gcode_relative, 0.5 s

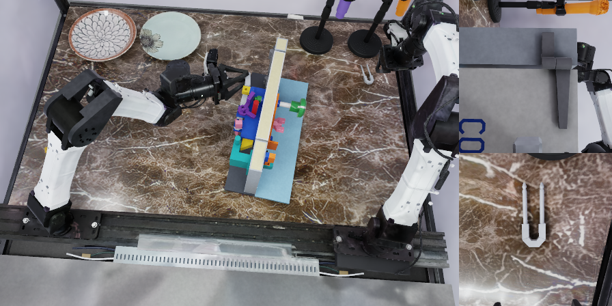R 482 -451 108, 25 5 -97, 17 -99 0, 42. L 391 -45 147, 35 -94 -2, 3 -1 100, 32. Camera -156 -26 926, 39 1 -92, 6 -100 2

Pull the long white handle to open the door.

T2 G91 G1 X-0.3 Y-0.2 Z0.0
